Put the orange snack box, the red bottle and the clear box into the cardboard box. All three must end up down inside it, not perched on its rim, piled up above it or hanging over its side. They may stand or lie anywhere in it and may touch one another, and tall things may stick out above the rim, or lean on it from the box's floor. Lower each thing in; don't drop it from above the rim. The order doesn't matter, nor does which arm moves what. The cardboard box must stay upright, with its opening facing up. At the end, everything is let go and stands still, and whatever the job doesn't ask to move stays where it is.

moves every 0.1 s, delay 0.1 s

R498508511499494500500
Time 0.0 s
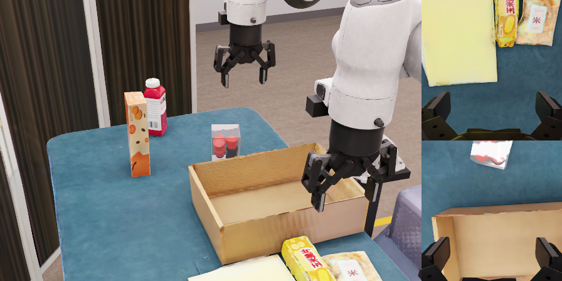C530 R519626533499600501597500526085e634541564 L554624413500600501596500529085e668541444

R496515522499487499500
R494521530499481499500
R493527535500478499500
R493529533501476499500
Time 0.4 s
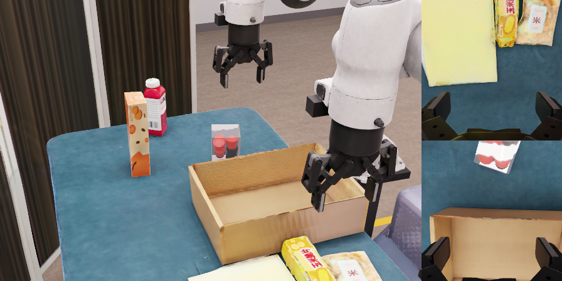C530 R518628539500600499592501539085e633541566 L554624413500600501596500529085e668541444

R494529530501475499500
R494528527502474499500
R493527525502474499500
R493526523502474499500
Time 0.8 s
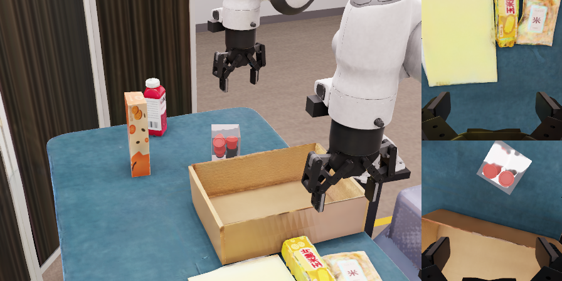C530 R517634547500600499580501561085e631540567 L554624413500600501596500529085e668541444

R494526522501474499500
R494527520501474499500
R494527520501474499500
R495527519501474499500
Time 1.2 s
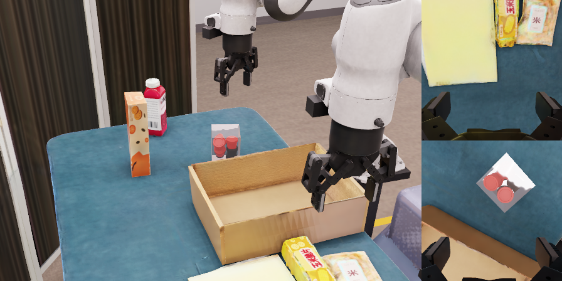C530 R515639553499600499565501576085e629539569 L554624413500600501596500529085e668541444

R495527519502474499500
R495528519502474499500
R495529519502474499500
R495531519501474499500
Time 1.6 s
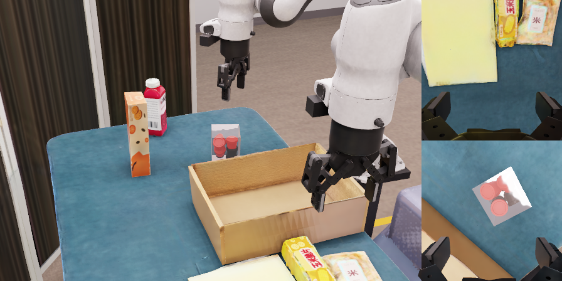C530 R514644559499600499544501590085e626539571 L554624413500600501596500529085e668541444

R495532520501474499500
R495534519502475499500
R496534517502477499500
R497531514502481499500
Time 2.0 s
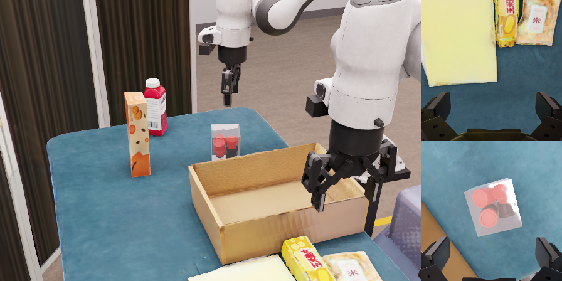C530 R513651565499600499521502598085e621537572 L554624413500600501596500529085e668541444

R497528510502484498500
R498525507502487498500
R498522505502490499500
R499520505502491499500
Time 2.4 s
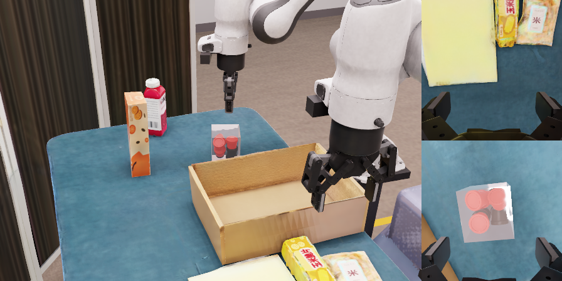C530 R512658567499600499506502600085e615536572 L554624413500600501596500529085e668541444

R499519505502492499500
R500519505502492499500
R500519505502493499500
R500518504502493499500
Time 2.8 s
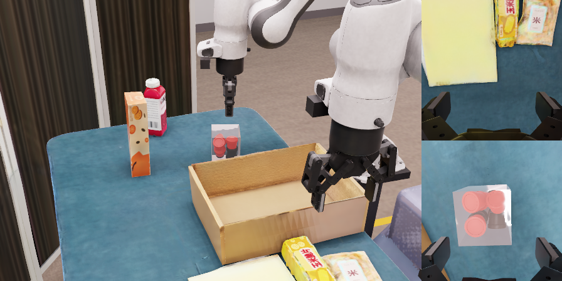C530 R511660568499600499501501600085e613535572 L554624413500600501596500529085e668541444

R501515503502495499500
R501512503501496499500
R501510502501497499500
R501509502501497499500
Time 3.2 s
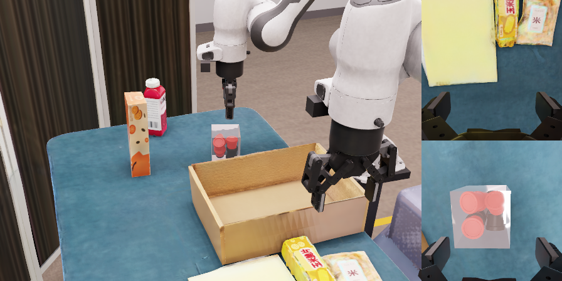C530 R511662569500600499498501600085e610535572 L554624413500600501596500529085e668541444

R500508502501497499500
R500508502
R500506501
R500504501
